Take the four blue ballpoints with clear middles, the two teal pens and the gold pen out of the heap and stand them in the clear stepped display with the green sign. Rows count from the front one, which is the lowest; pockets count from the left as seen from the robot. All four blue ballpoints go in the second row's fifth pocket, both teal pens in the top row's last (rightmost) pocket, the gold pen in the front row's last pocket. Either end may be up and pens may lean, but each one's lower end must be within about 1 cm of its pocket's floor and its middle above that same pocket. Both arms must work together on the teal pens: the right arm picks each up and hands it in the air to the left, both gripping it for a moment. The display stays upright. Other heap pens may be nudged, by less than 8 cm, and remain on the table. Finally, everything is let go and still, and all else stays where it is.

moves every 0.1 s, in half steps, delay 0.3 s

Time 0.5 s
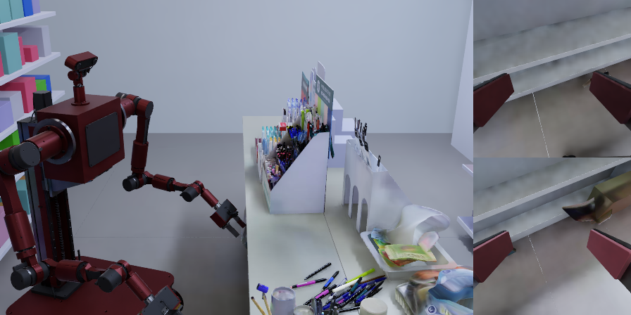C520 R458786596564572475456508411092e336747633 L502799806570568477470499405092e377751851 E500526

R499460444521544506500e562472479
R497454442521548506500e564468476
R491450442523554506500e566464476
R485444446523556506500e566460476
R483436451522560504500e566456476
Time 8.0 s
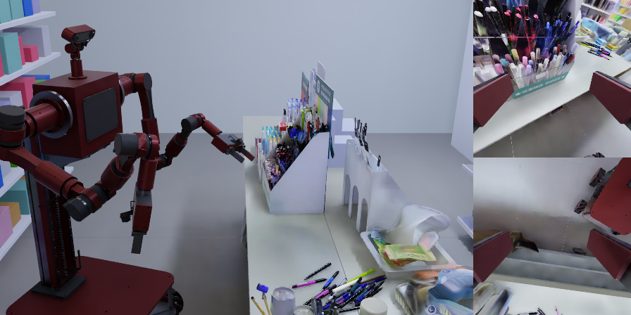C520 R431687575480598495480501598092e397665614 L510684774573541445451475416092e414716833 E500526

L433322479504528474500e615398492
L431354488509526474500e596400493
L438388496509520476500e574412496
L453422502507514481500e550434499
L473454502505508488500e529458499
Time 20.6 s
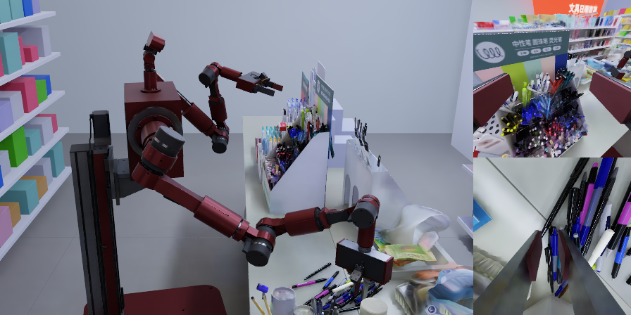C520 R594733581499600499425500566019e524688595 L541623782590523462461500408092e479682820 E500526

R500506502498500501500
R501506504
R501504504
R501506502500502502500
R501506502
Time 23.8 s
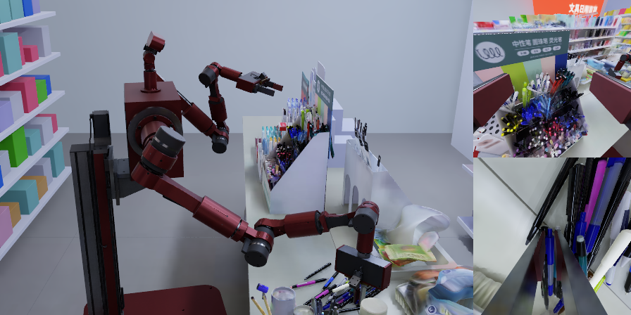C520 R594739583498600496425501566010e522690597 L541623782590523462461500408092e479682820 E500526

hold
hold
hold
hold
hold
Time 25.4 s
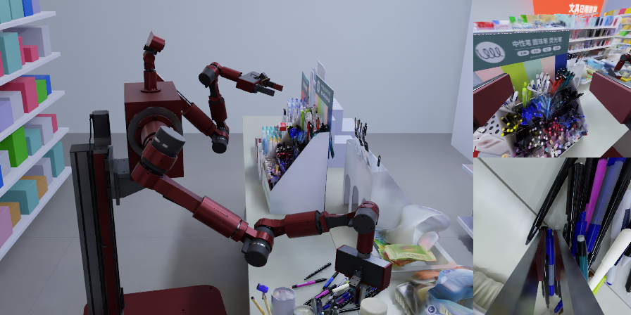C520 R595739583498600496426501567009e523689596 L541623782590523462461500408092e479682821 E500526

R459390457e514480468
R481454483e508490485
R497492495
hold
hold
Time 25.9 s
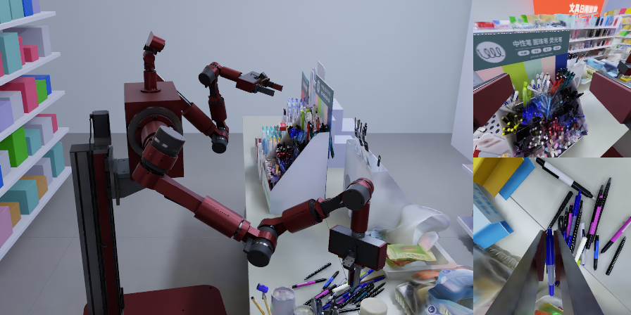C520 R586717574498600497426501567009e525687592 L540623782590523462461500408092e479682821 E500526

hold
R506496508498494500492e503498505
R521490532495482495492e503498521
R540478567489466485492e502500544
R556464601482448479492e502500564
R567448637477434474492e502496581
R571428672473422467492e497494592
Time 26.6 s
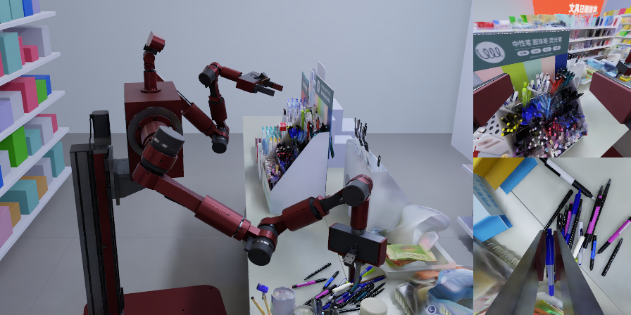C520 R590716581503600492417507555009e525687597 L541623782590523462461500408092e479682820 E500526

R565408708468412462492e493490603
R548386743463406456492e486486612
R521366772458402451492e480482614
R486350788455400446492e474478611
R444342803453402444492e468474610
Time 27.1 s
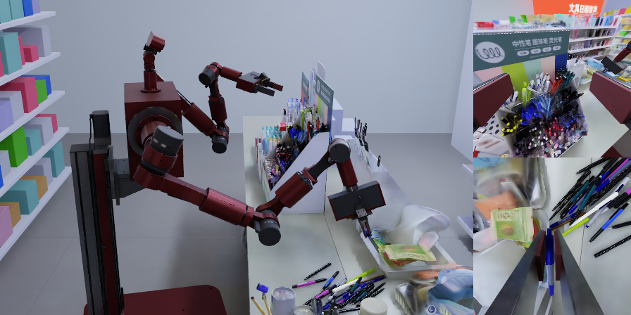C520 R607694630545588483412541477009e523685621 L541623782590523462461500408092e479682820 E500526

R400340799454408440492e463474604
R430406669476448464492e476484558
R412416650476454464492e476486550
R352380709462434444492e465478568
R314376719465430440492e458476572
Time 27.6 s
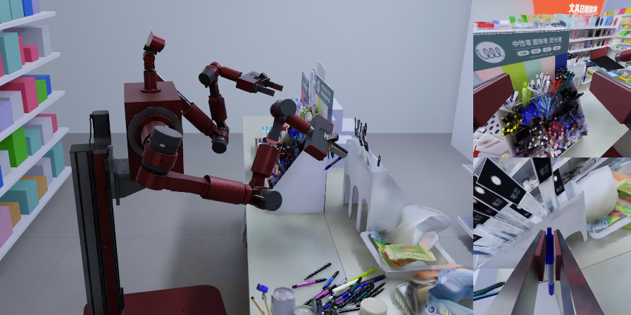C520 R594656701585552511484545412009e516679647 L540623782590523462461500408092e479682820 E500526

R316402678470442446492e461480561
R335426634478454454492e466484547
R369448592484466463492e476488531
R423472549492482480492e486492517
R472490516497494493492e494496507
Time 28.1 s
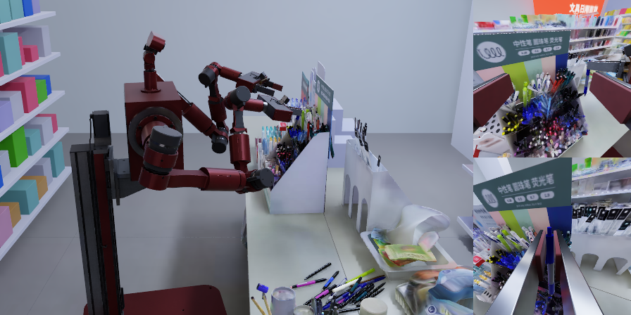C520 R551631748586517548548507412008e508675661 L540623782590523462461500408092e479682821 E500526

R495498503
hold
hold
hold
R511522505502502500492e498512491
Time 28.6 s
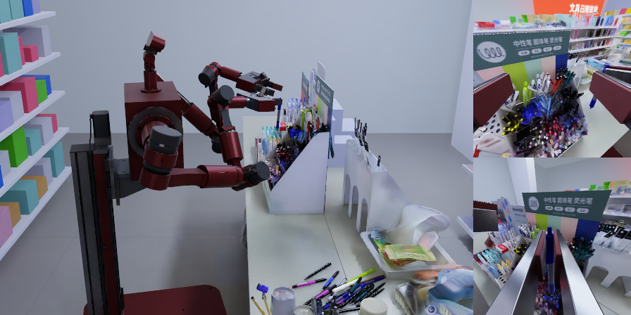C520 R541627755583511554555499416009e505676662 L540623782590523462461500408092e479682821 E500526

R540582514504506501492e495546470
R561660521504508499492e489584444
R559722520e477606423
R536752513496498499492e466606416
R507732504494492501492e464588426
R494656499494492501492e473554450
R494568499e486522480
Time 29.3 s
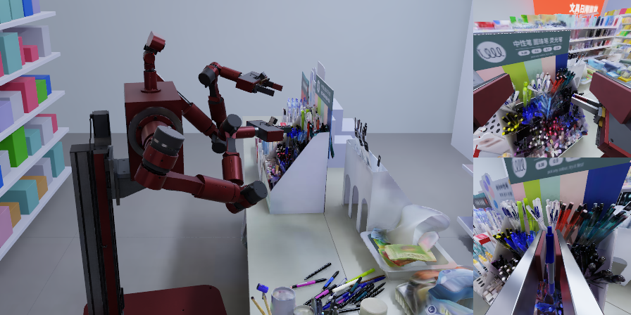C520 R553671760584509553553501415009e502691651 L540623782590523462461500408092e479682821 E500526

R498510500
hold
hold
hold
R500500500502500500540
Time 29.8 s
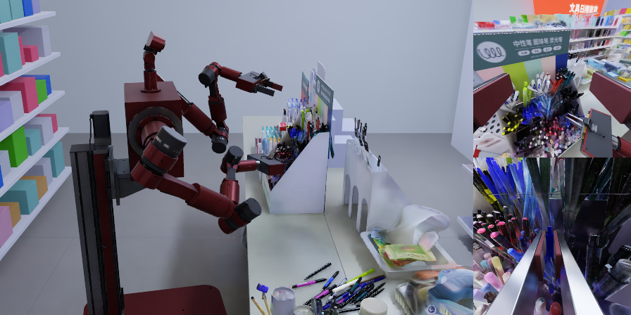C520 R552693759583512555556498417009e497702642 L540623782590523462461500408092e479682821 E500526

R498500500500500500540
R498500500500500500522e477512503
Re477512503
hold
hold
hold
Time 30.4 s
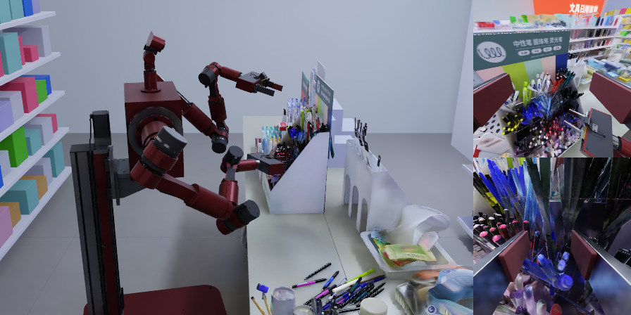C520 R552692759583511555556499417049e496703642 L540623782590523462461500408092e479682821 E500526

R501488496501504502500e490500508
R504460482507514506500e487494522
R504428466514522510500e482488535
R499408451519530515500e474482547
R495406433524538520500e468476556
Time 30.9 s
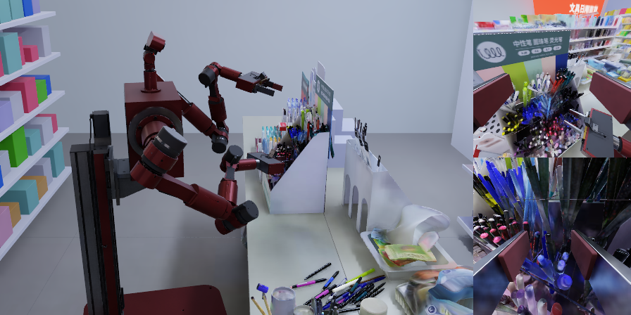C520 R552689758585512551552501414049e493702645 L540623782590523462461500408092e479682821 E500526

R488416421527538525500e464474557
R483436416524536528500e465474551
R477456425522532528500e469474546
R477472439517524523500e473480537
R484488463509514514500e481488520
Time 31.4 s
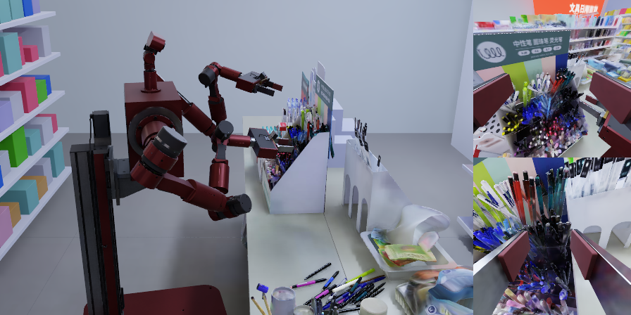C520 R551666739594522524518528406049e487697657 L540623782590523462461500408092e479682821 E500526

R495496488504506507500e492494508
hold
hold
hold
hold
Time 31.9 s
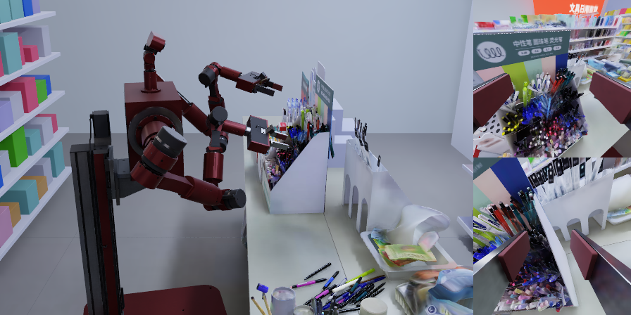C520 R547662730594531515502538408049e484694662 L540623782590523462461500408092e479682821 E500526

R515514489499504504500e506504493
R555554460503514515500e524508477
R603604413507528530500e546514455
R635642363513542542500e565516435
R651668314519558552500e580516414
R644674273524570555500e586510399
R624668237530580556500e590506380
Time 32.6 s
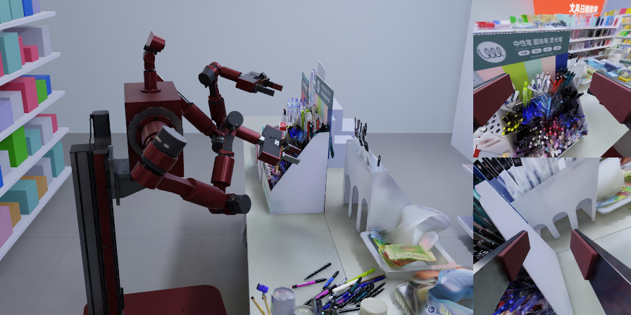C520 R567682713587550500476542412049e492695653 L540623782590523462461500408092e479682821 E500526

R590650223537586554500e585498366
R558620228542592549500e576490362
R533586243543592543500e566482360
R510554278541584534500e550478366
R498526319539576528500e537476379
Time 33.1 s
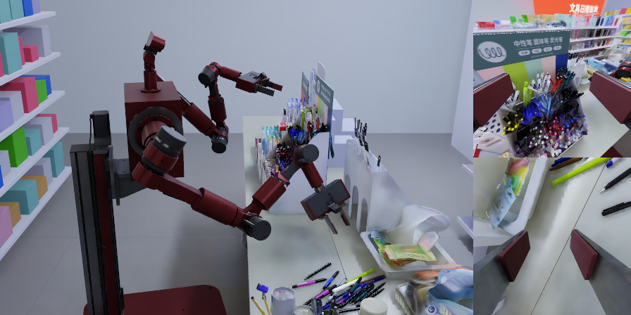C520 R595724646536590475408530474049e512696624 L540623782590523463462500408092e479682821 E500526

R492508354534564520500e527474395
R492498397527546515500e515480421
R496496439515526508500e509486455
R499496477505510503500e502494484
hold
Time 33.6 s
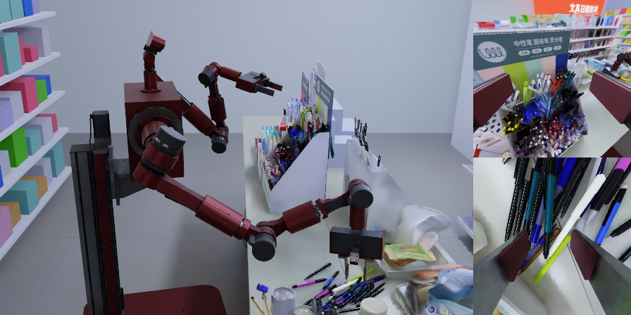C520 R595732600501600496410503543049e523691596 L540623782590523463461500408092e479682821 E500526

hold
hold
hold
R500502502498500501470
R497504503493500503470
R497504503491502504492
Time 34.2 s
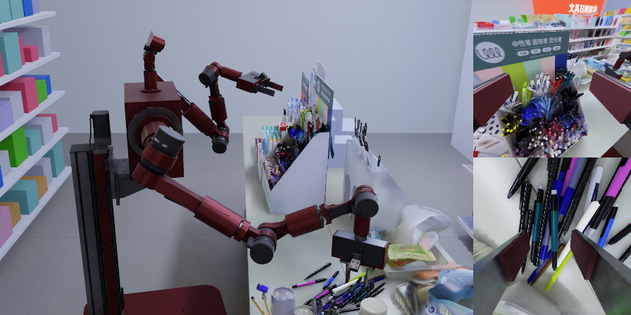C520 R595732597500600499412500547049e524689592 L541623781590523462461500408092e479682820 E500526

R497506503490502506500
R497504505491502504500
R497502503
hold
hold
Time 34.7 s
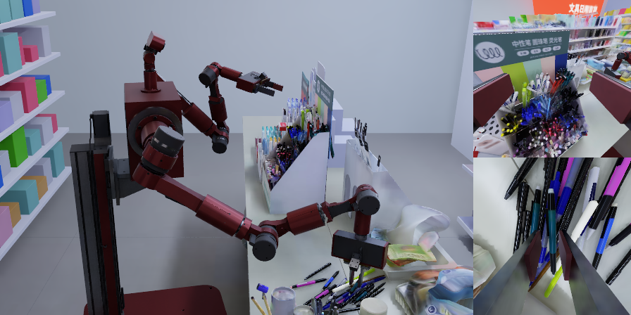C520 R594733598496600492412501548020e524688593 L541623781590523462461500408092e479682820 E500526

hold
hold
R500504500500500502491
R500506500500500502491
R500506500
R500506500
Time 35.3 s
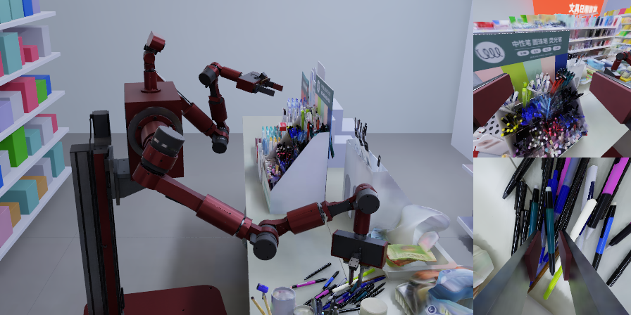C520 R594733598495600491412500548014e525688594 L541623781590523462461500408092e479682820 E500526

R500506502
R500506502
R500506500
R500506500
R500508500
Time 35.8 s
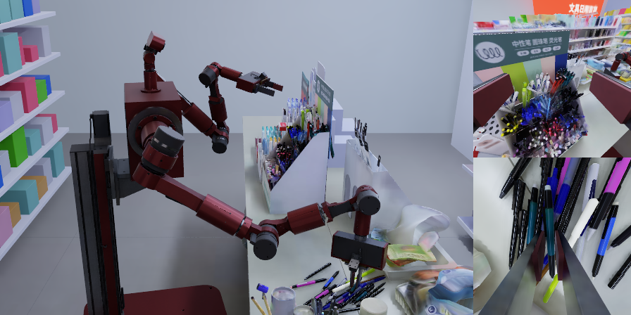C520 R594735598495599491412500548012e525688594 L541623781590523462461500408092e479682820 E500526

R500504500
hold
hold
hold
hold
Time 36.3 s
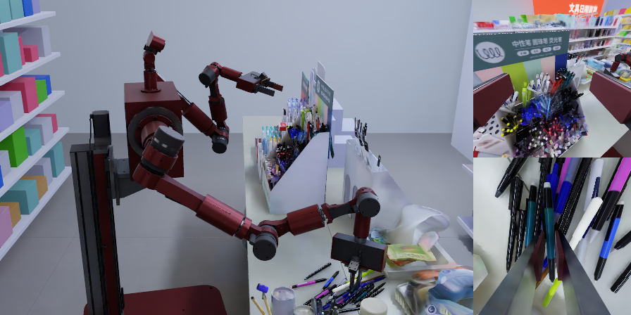C520 R594736598495599491412500548012e524689594 L541623781590523462461500408092e479682820 E500526

R500500500500500500494
R500500500500500500494
hold
hold
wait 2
R499472494e505492495
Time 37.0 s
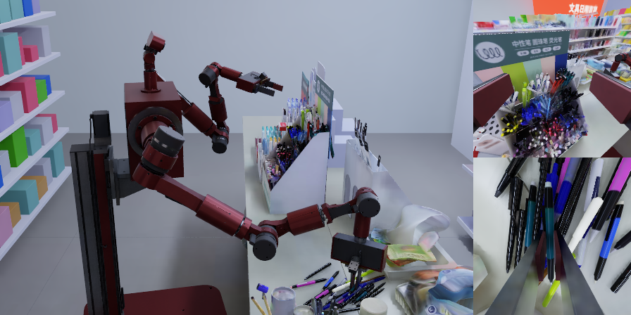C520 R594736598495599491412500548009e525688594 L541623781590523462461500408092e479682820 E500526

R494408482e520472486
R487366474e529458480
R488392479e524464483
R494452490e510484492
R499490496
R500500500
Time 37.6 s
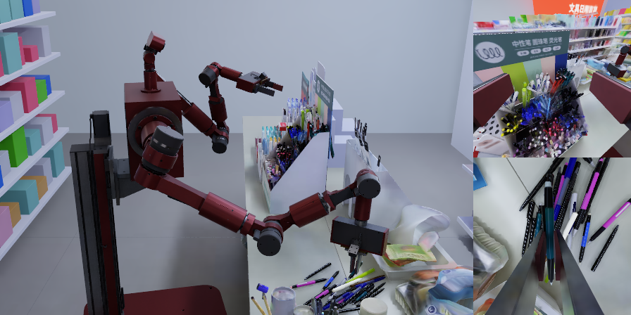C520 R592715595496600491413500549004e528683592 L541623782590523462461500408092e479682820 E500526

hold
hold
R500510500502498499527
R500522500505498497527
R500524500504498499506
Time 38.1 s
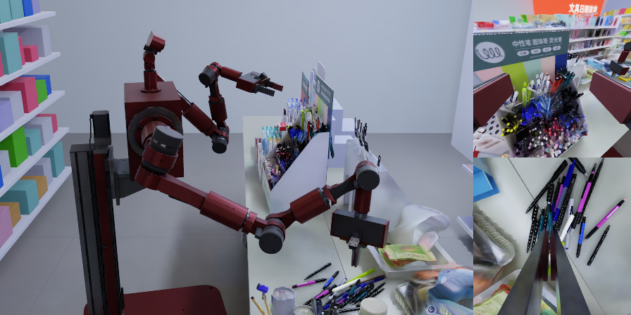C520 R592714594495600491413500549002e529682591 L541623782590523462461500408092e479682820 E500526

R502520500502498499500
R502518500
R500518500502498499500
R500514500
R500512500502498499500
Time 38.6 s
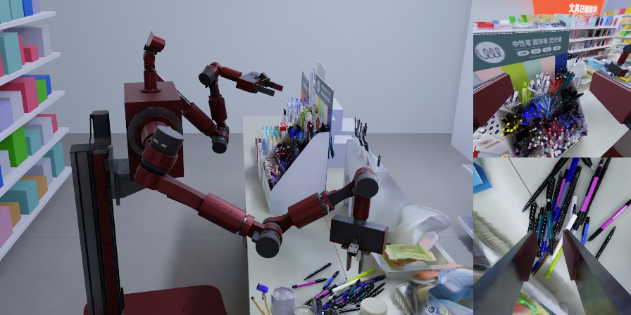C520 R592719594497600493412500547030e527685590 L541623782590523462461500408092e479682820 E500526

R500512500
R500512500
R502510500502500499500
R502508500
R500508500
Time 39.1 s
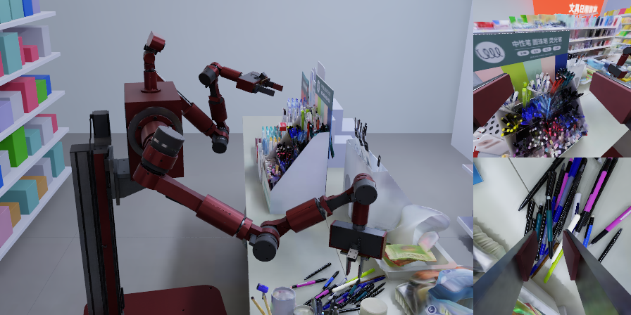C520 R592723594498600495411500546030e525687590 L541623782590523462461500408092e479682820 E500526

R500506500502498500500
R500506500
R500506500e496504509
R500508500e495506511
R501508502502500499500
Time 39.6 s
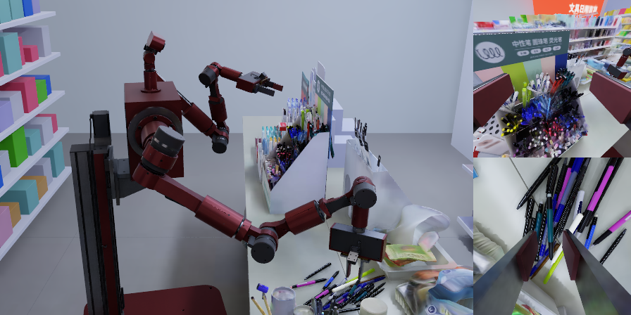C520 R592725594499600497411500545030e524688590 L541623782590523462461500408092e479682820 E500526

R500506500
R500506500
R500506500
R500506500502498499500
R500508500
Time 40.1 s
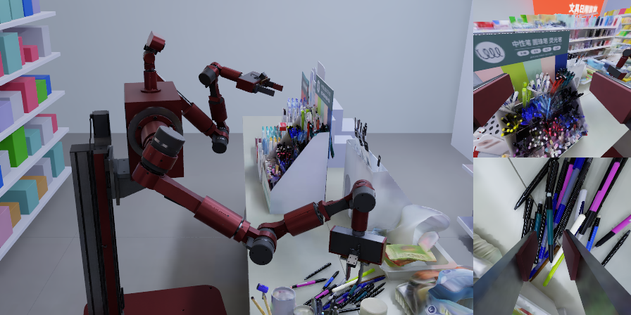C520 R592727594499600498411500545030e523689590 L541623782590523462461500408092e479682820 E500526

R500506500
hold
hold
hold
hold
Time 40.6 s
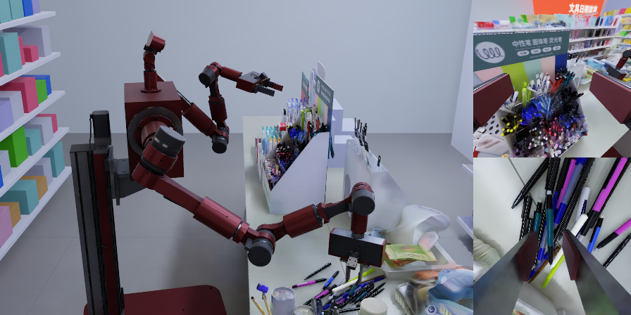C520 R592728594499600499410500544030e523690590 L541623782590523462461500408092e479682820 E500526

R501504502498500501490
R501506502495500503490
R502506500
R501508502498502501500
R501506502496502501500
R501506502
R501506502498502501500
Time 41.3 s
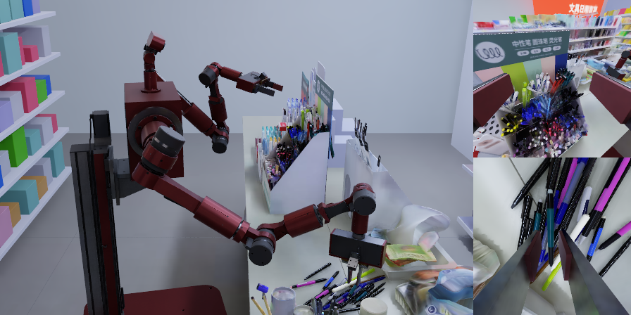C520 R592730594498600497411500545020e523690591 L541623782590523462461500408092e479682820 E500526

R500506500
R500506502496500501500
R501506502
R501506502498502501500
R502506500497502503500
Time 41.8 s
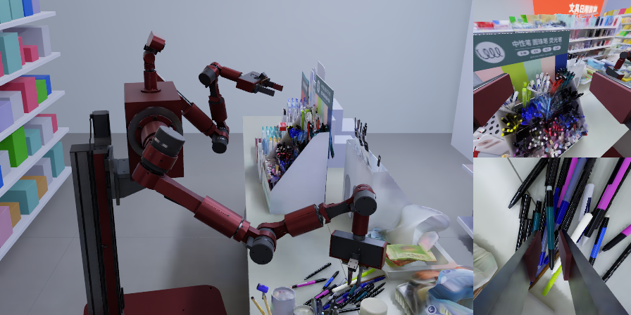C520 R592732595497600494411500545020e523690592 L541623782590523462461500408092e479682820 E500526

R502506500
R500504502498500501500
hold
hold
hold
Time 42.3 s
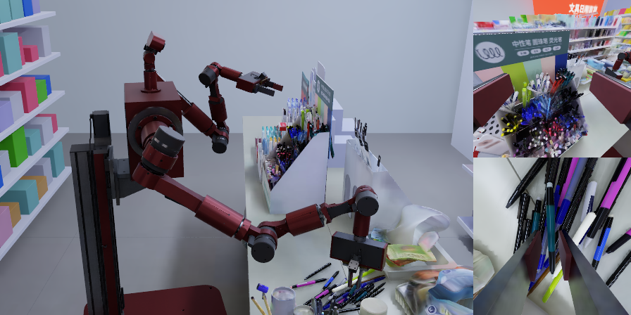C520 R592733595495600492411499546020e524689593 L541623782590523462461500408092e479682820 E500526

hold
R500504500500500500492
R500506500500500500492
R502506500
R501506502
R500506502
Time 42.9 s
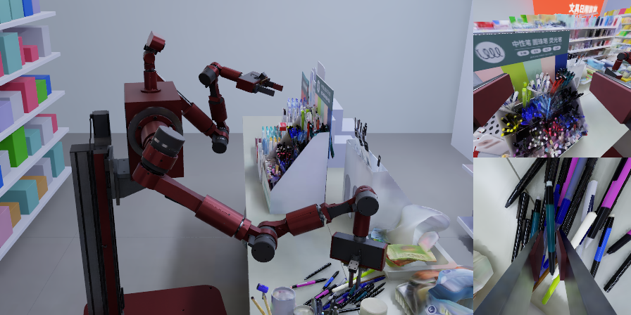C520 R593734595495600491411500546013e524689593 L541623782590523462461500408092e479682820 E500526

R500506500
R500508500
R500508500
R500506500
R500502502
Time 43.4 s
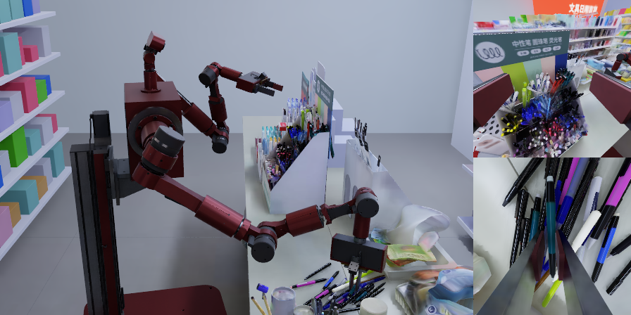C520 R593735595495600491411500546013e524690593 L541623782590523462461500408092e479682820 E500526

hold
hold
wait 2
R500500500500500500493
R500500500500500500493
hold
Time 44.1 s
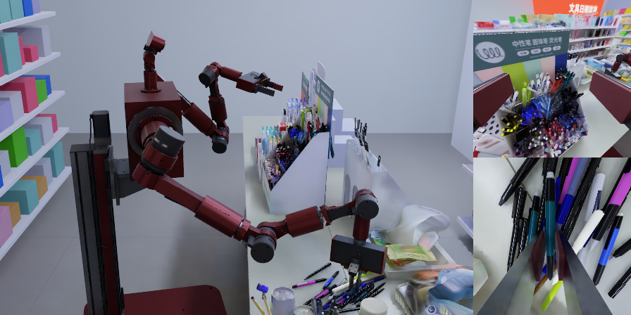C520 R593736595495599491411500546013e523690594 L541623782590523462461500408092e479682820 E500526

hold
hold
hold
R499472494e505492495
R494408480e522472487
R488366473e531456481
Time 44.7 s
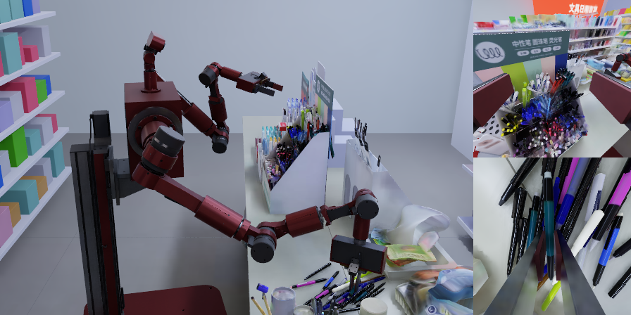C520 R593736595495599491411500546009e524689593 L541623782590523462461500408092e479682820 E500526

R488392479e524464483
R494454492e510484492
R500492498
hold
hold
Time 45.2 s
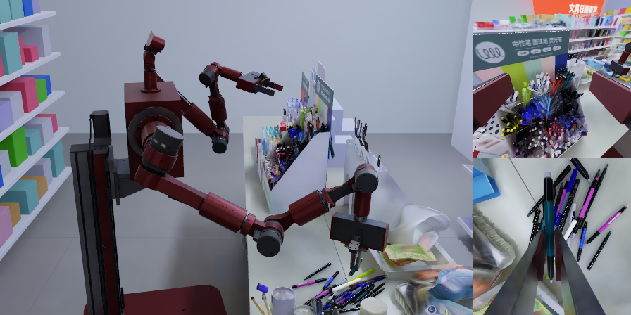C520 R591714591496600491411500546009e528683590 L541623782590523462461500408092e479682820 E500526

hold
L505502487498502501500e502502490
L522506452492508500500e503514468
L539510411485514501500e502528439
L551514370479520501500e501536410
L552514338476524498500e493542389
L547510318474524498500e486542376
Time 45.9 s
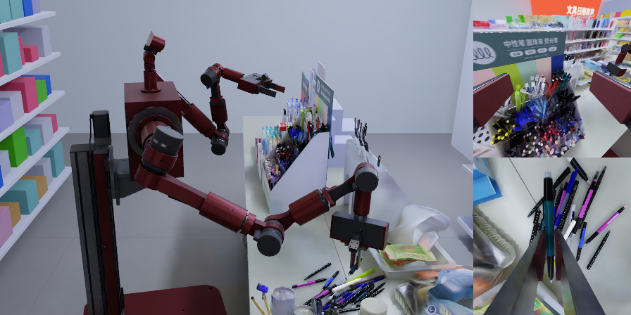C520 R591714591496600491411500546009e529683590 L545624772587522456456495410092e479685812 E500526

L535500309472524496500e482534368
L519490307473524494500e475526369
L505480322475520492500e473516381
L494472351478516491500e475508398
L491472389483510492500e479502421
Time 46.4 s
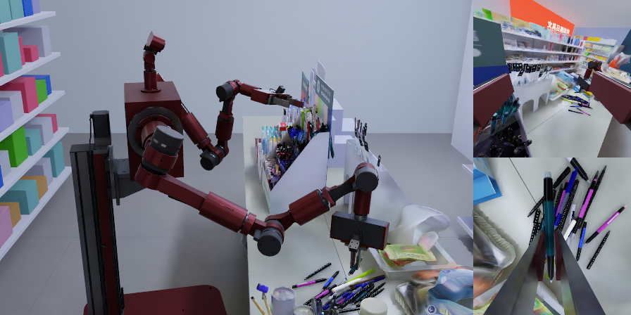C520 R591714592496600491411500546009e529683590 L556625724575505434437476426092e476694784 E500526

L493482435491506496500e488498454
L497492477e496498483
hold
hold
hold
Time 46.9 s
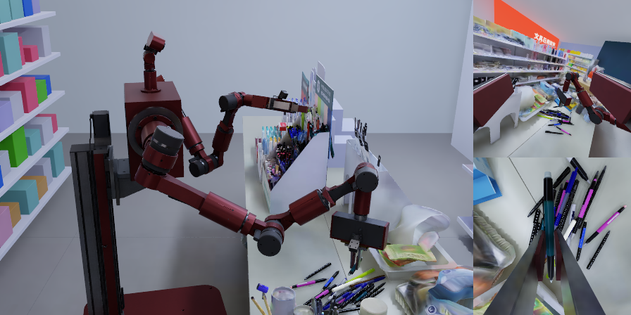C520 R591714591496600491411500546009e529683590 L554619698569492428429471435092e472695765 E500526

hold
R502498500500498498491e500500500
R508492508501492494491e500500502
R518482521502482490491e501498504
R526474531504470484491e503498507
R534466541505462481491e503498507
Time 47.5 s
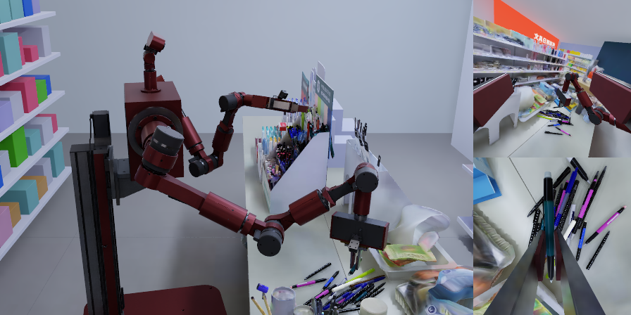C520 R591714592496600492410501544009e529683591 L554619698569492428429471435092e472695764 E500526

R537456552505456477491e504496509
R539444562504448472491e504496511
R537436570503442468491e504498511
R534426582500436463491e503498513
R528418591497434460491e503496515
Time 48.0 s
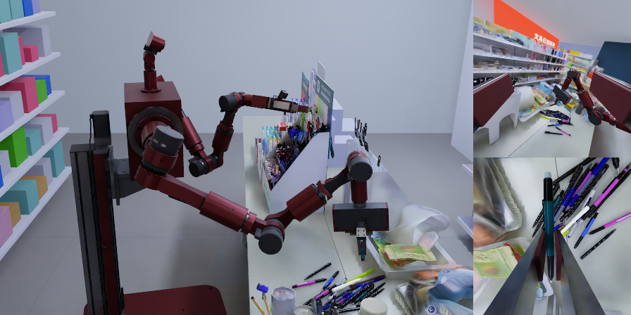C520 R600704604518598499402518507009e529682593 L554619698569492428429471435092e472695764 E500526

R522408600495430458491e505494515
R511404603492428455491e505494515
R497402608489428452491e503496515
R483400609487428450491e503496515
R468398612484428447491e503496515
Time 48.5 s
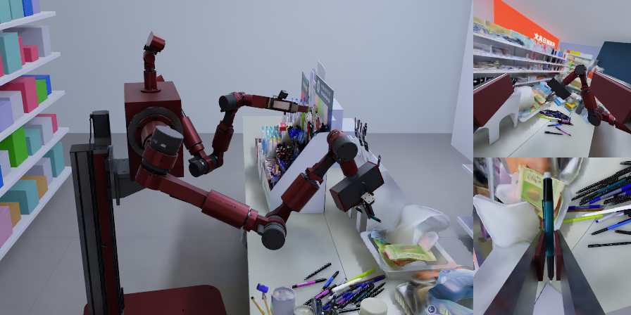C520 R607681629548586518431550448009e530681596 L554619698569492428429471435092e472695764 E500526

R454398610482432444491e505494515
R442402606482434444491e503494515
R429410602482438446491e503494515
R420418594482442446491e503494515
R416426587482446446491e503496515
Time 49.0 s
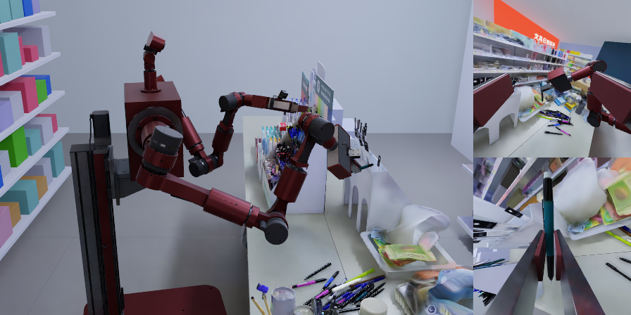C520 R597654659564561546509554416009e531680600 L554619698569492428429471435092e472695764 E500526

R414436576485452449491e501496513
R417446565486458454491e502496511
R421456556489464460491e502496509
R427464547490468465491e502496509
R441474533492476471491e501498506
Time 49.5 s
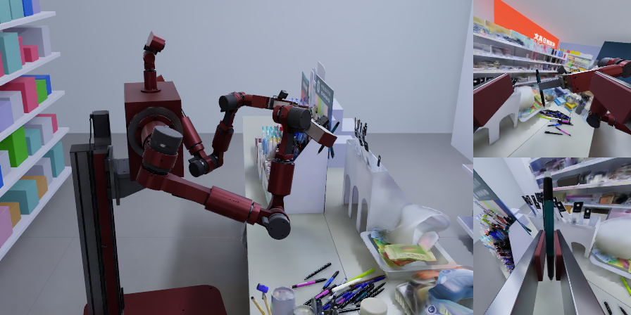C520 R575635681560540569567521429009e531679603 L554619698569492428429471435092e472695764 E500526

R458484523496484481491e499500504
R476492513496490489491e500500502
R491496504e500498502
hold
hold
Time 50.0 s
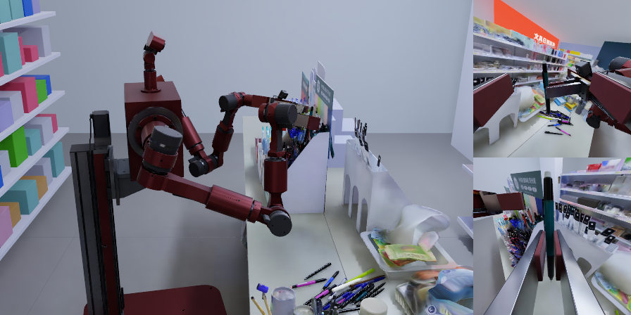C520 R562629689553532579583500444009e532679605 L554619698569492428429471435092e472695764 E500526

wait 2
L521502482e506492493
L561506451e515476481
L568508446e516472477
L531504474e509486490
L505500495
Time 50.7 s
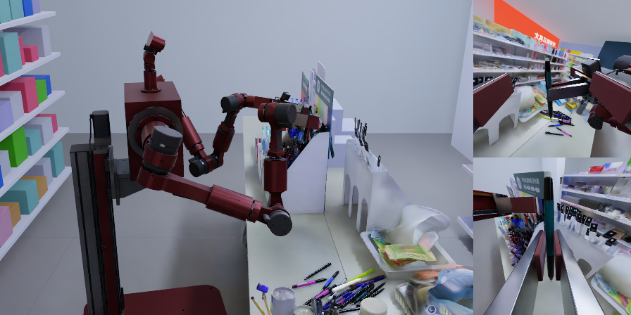C520 R562629690553531579583500444009e532679605 L561621694569493428430471435092e472694763 E500526

hold
hold
hold
L500498500500500500460
L500498500500500500460
